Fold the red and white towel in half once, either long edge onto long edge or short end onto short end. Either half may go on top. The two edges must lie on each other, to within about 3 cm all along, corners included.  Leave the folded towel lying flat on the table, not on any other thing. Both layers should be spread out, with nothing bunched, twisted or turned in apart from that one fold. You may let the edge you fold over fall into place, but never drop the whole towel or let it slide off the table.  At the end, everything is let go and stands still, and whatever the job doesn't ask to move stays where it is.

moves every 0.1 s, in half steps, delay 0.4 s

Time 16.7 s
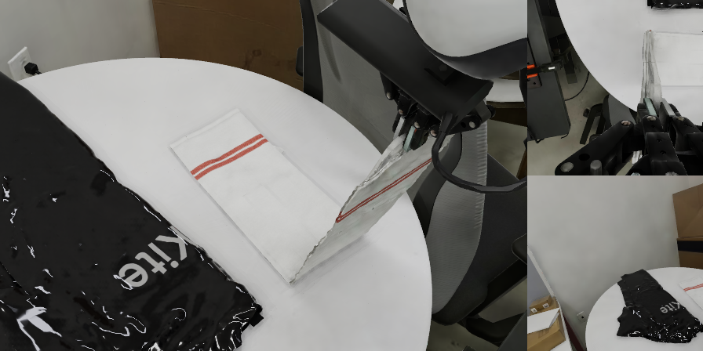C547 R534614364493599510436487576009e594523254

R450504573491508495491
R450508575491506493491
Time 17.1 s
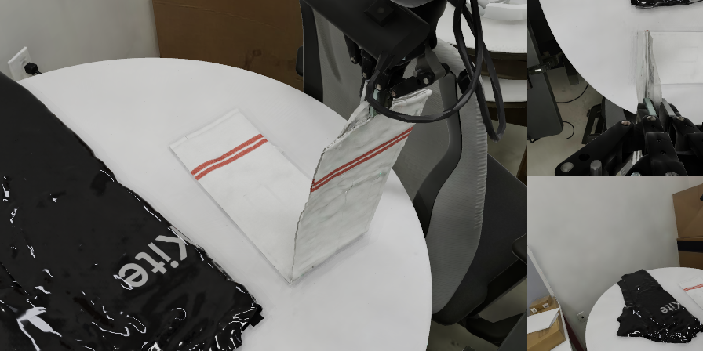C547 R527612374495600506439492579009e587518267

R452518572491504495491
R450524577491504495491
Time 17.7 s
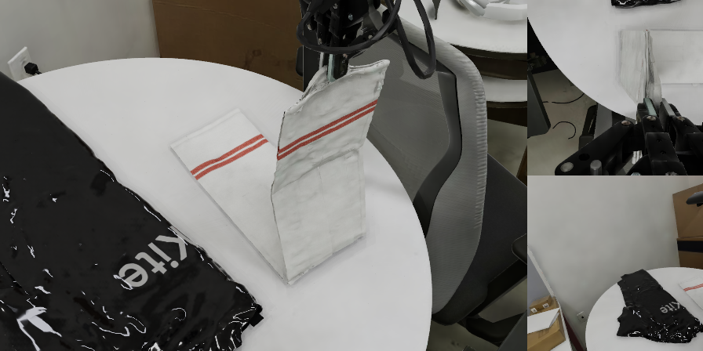C547 R517612388498600502440498580009e577516286

R445544579493504495491
R456538562495504495491
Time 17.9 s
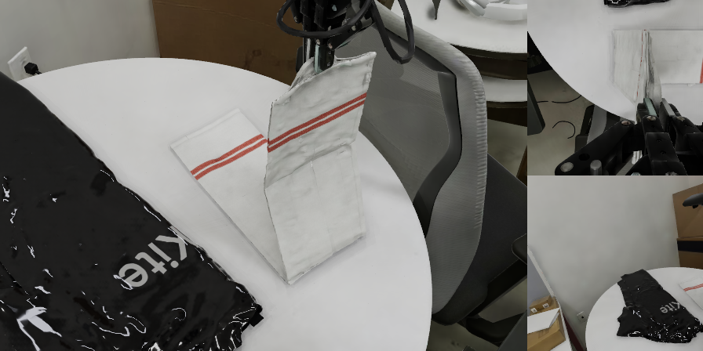C547 R514613392499600500440499580009e574517292

R456546562493504495491
R454552564493502495491
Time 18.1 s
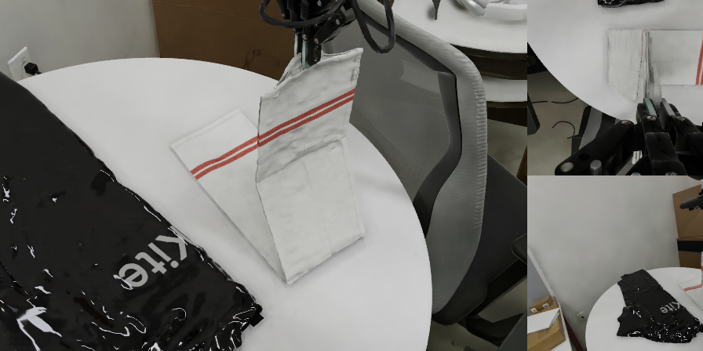C547 R511615397500600499440501580009e571518298

R447560569493502495491
R457548556495502495491
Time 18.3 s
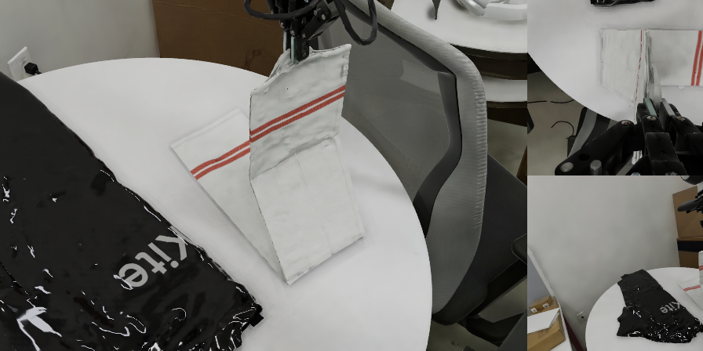C547 R508617401501600498440502580009e569519303

R455556556495504495491
R455562556495504495491
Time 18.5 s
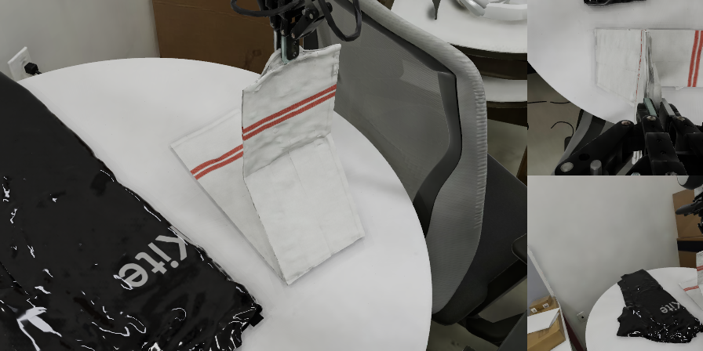C547 R506620405502600496440504580009e566521309

R450570561495504493491
R458558548497502495491
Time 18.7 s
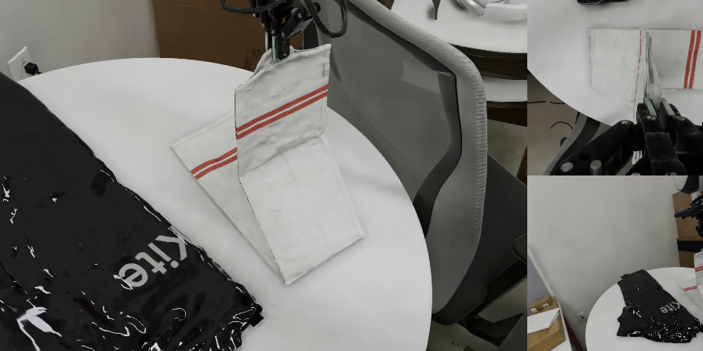C547 R503624409503600495440506580009e563524314

R456564550497502495491
R456568552
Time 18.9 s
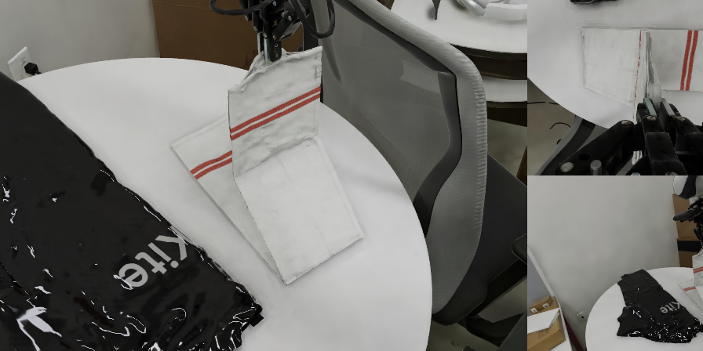C547 R501627412503600494441507580009e561526319

R453574557
R461560544
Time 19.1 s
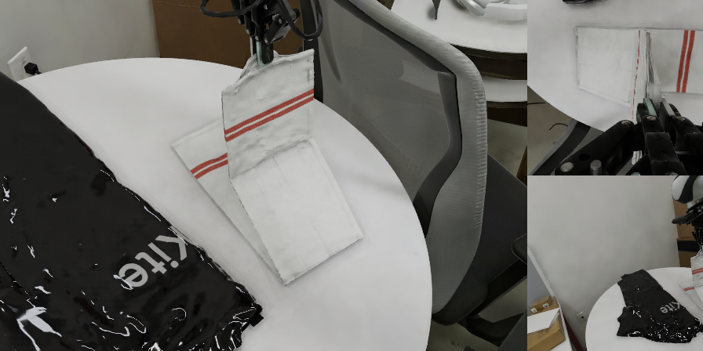C547 R498631416504600493441508580009e559529324

R458564548
R456568552499502496491
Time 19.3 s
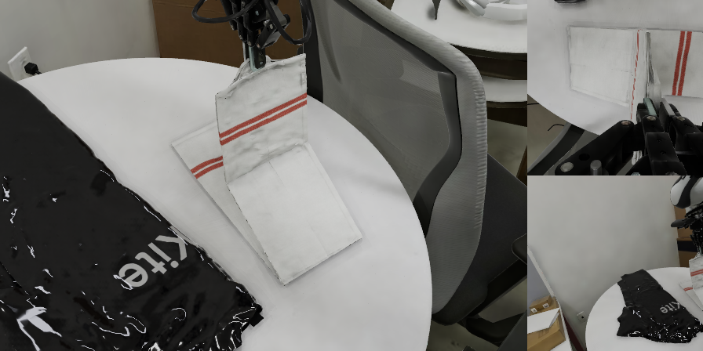C547 R496635419504600492441509580009e556533328

R452576559
R460562546
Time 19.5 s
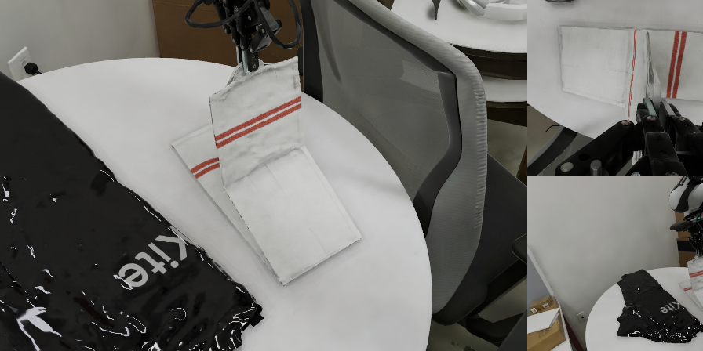C547 R494639422504600491441510580009e554536332

R460568550
R457570554
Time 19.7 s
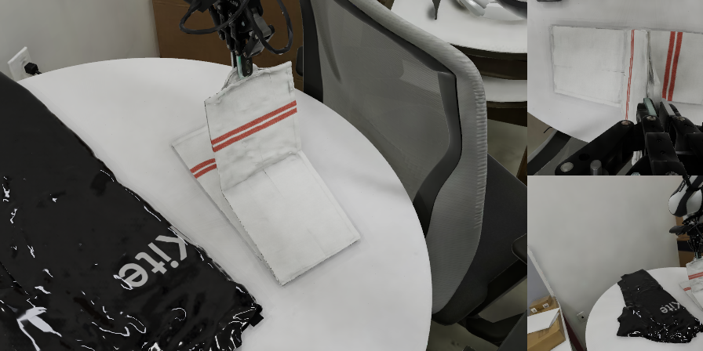C547 R492643425505599491441510580009e552540335

R460560548
R460562548501504494491
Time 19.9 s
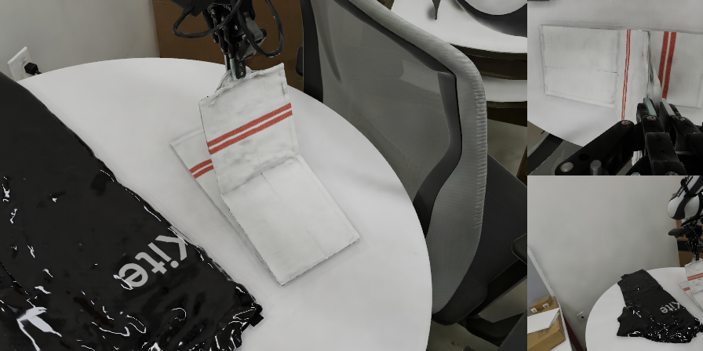C547 R489647428505599490441511580009e550545339

R460562548503504494491
R465546541503502494540
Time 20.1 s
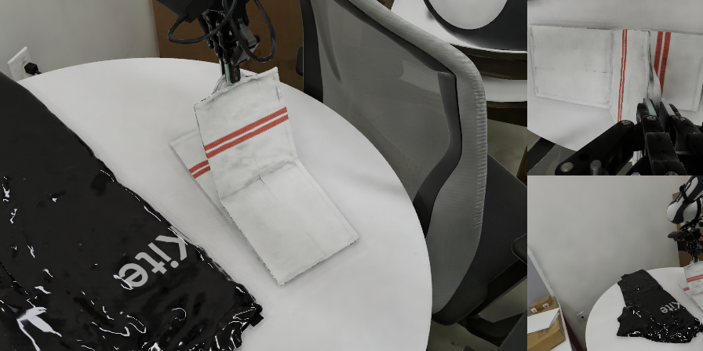C547 R487651431505599490441511580009e548550342

R473534532503502496540
R483502520503502496540
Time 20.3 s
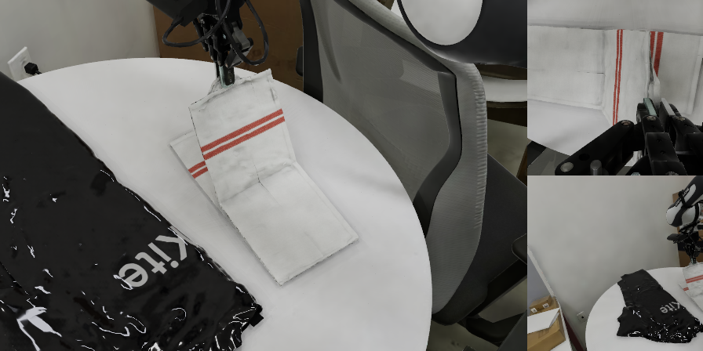C547 R485655434505599489441511580009e546555345

R490474511503502494540
R498438498503502494540
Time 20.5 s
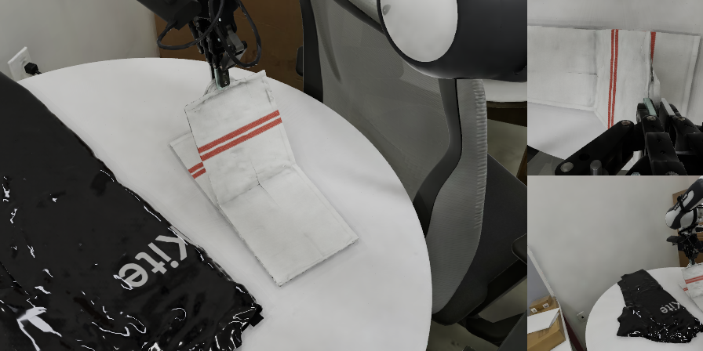C547 R483658437505599489441511580009e545560347

R502414488503502494540
R510404477503502494539
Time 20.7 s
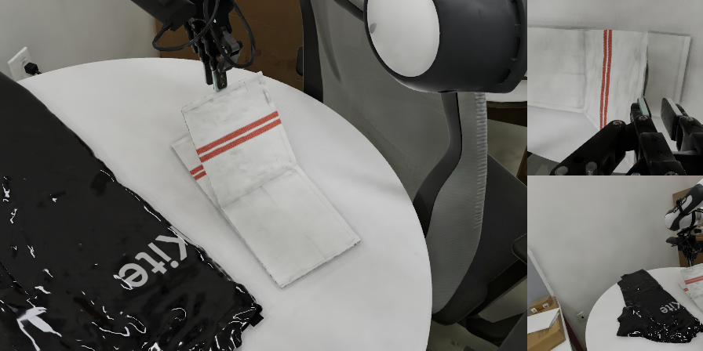C547 R481660439505599489441511580025e544563348

R515404470501502494529
R515428468501502496519
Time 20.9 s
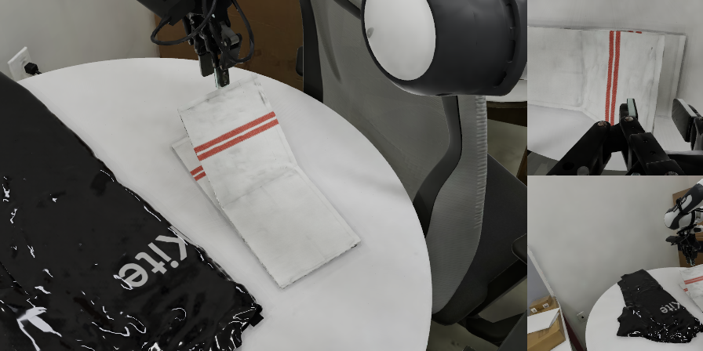C547 R481656440504599490441511580049e543563348

R515454468501502496509
R513484472
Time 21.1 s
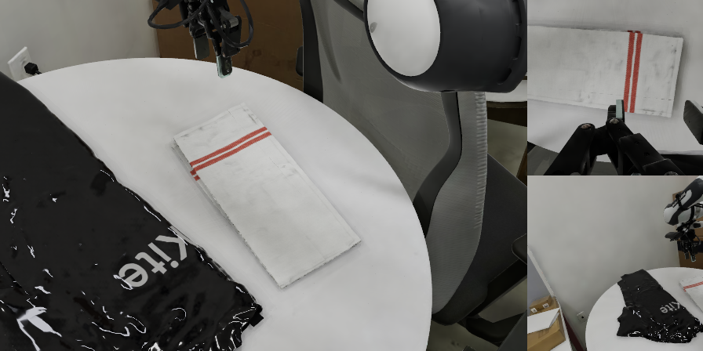C547 R481651440505599490441511580064e544562348

R510502475
R507512481
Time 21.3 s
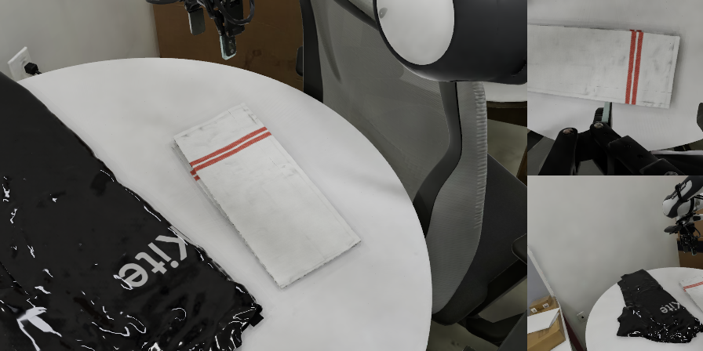C547 R482642439505599491441510580084e545558346

R506514485
R504512486
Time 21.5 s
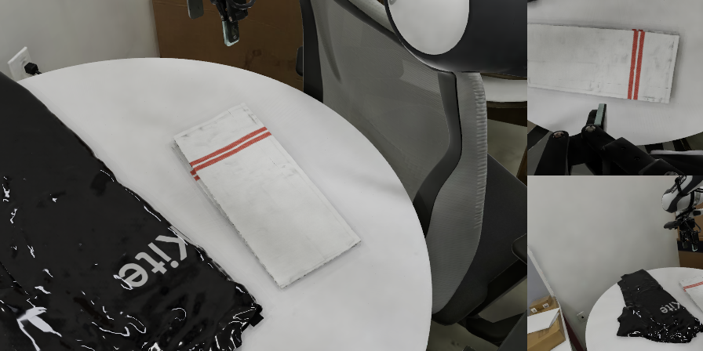C547 R482637438505599491441510580088e546555344

R502508490
R497502493
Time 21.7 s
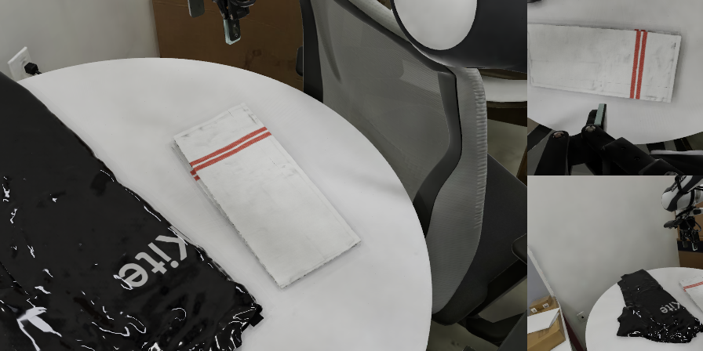C547 R483637437505599491441510580088e546554344

R494500499
R494500501
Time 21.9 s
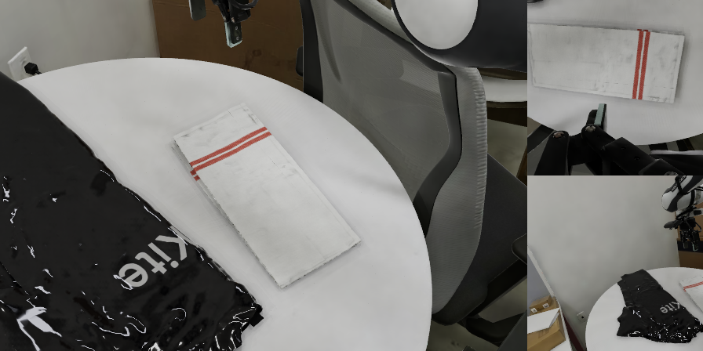C547 R483638436506599490441511580088e546553344

R495500503
R495502503
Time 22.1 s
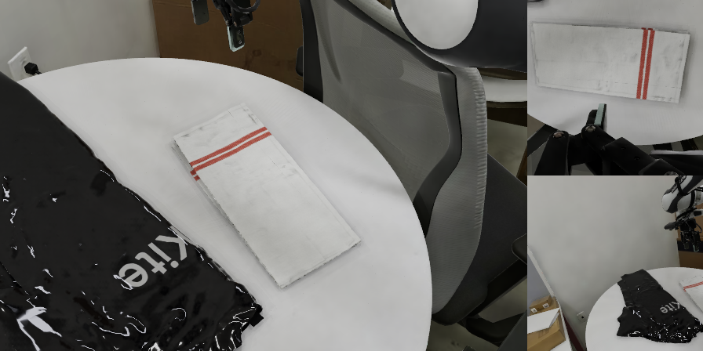C547 R484638435507599490442513580088e546553343

R497502504
hold
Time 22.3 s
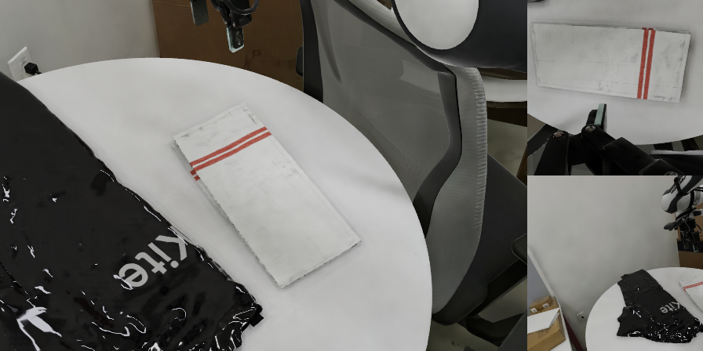C547 R484638435507599490442512581088e546552343

hold
hold
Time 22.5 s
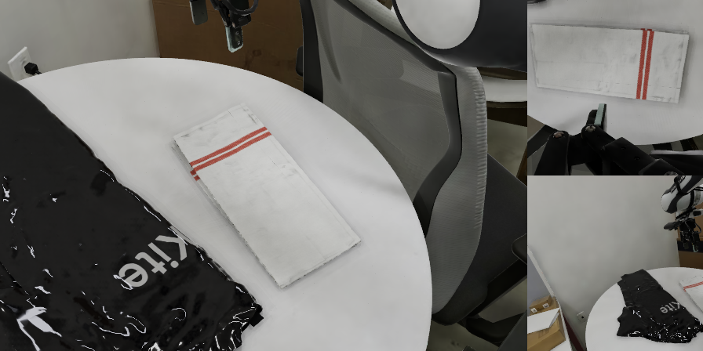C547 R484638435507599491442512581088e546552342

hold
hold
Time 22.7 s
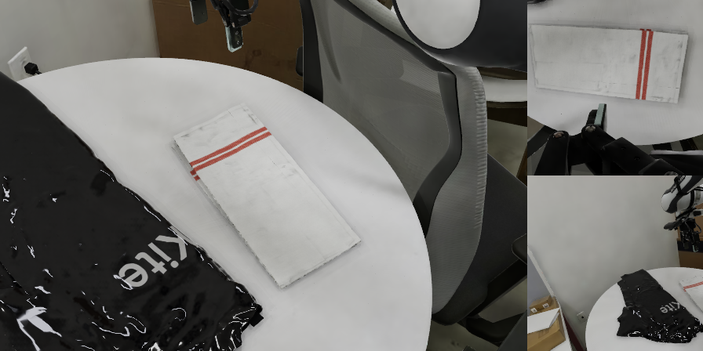C547 R484638435507599491442511581088e546552342

hold
hold
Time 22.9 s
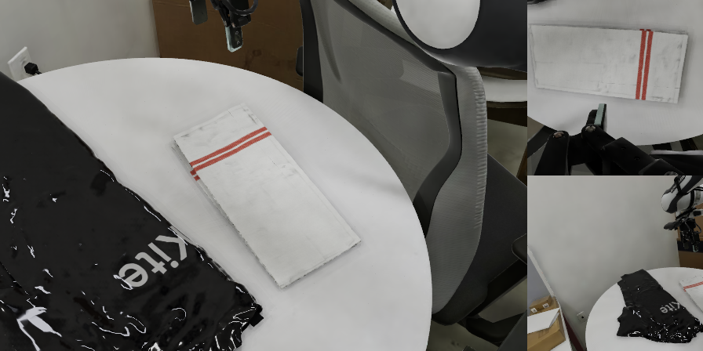C547 R484638435507599491442511581088e546552342

hold
hold
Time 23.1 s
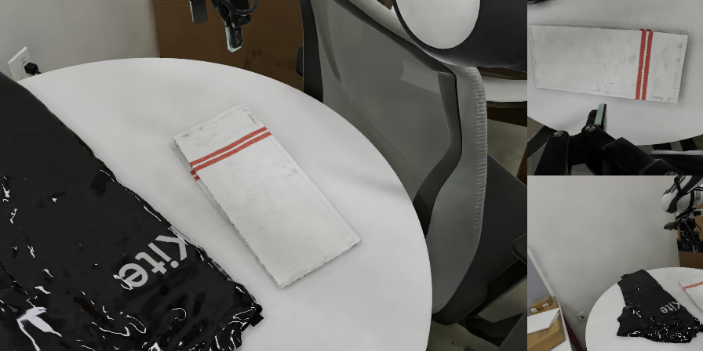C547 R484638435507599491442511581088e546552342

hold
hold
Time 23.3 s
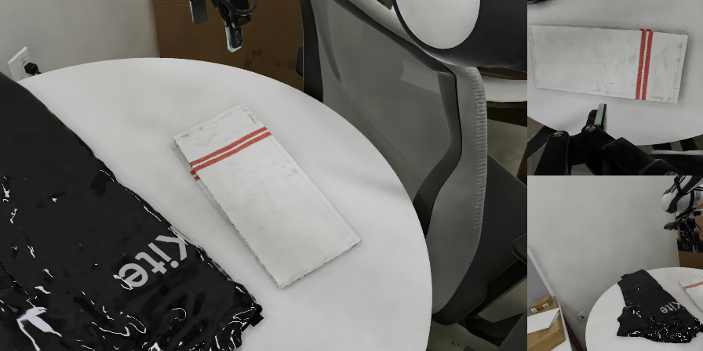C547 R484638435507599491442511581088e546552342

hold
hold
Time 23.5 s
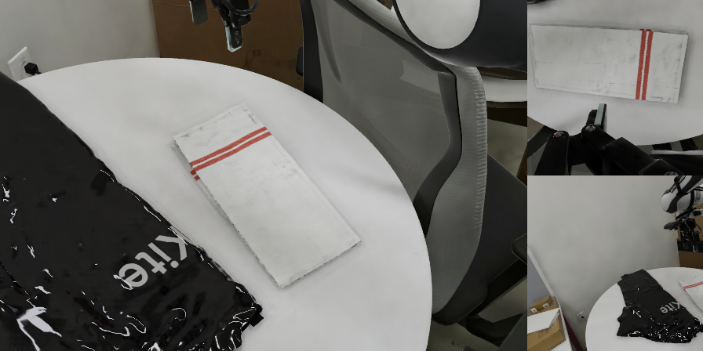C547 R484638435507599491442511581088e546552342

done
